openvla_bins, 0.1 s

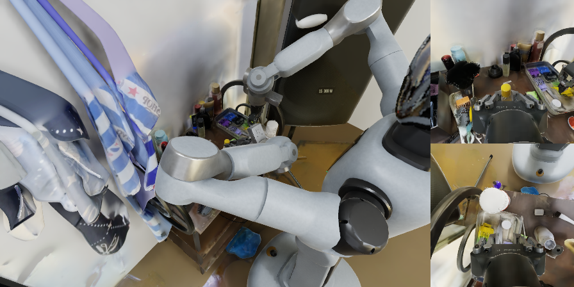R 175 -78 1116, 4 51 86, -50 75 -42, 39. L 50 2 987, -46 -9 88, 81 -45 38, 23. Camera 917, 0 -64 -77

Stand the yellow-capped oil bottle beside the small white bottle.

128 128 128 128 128 128 97 127 129 128 128 128 128 12
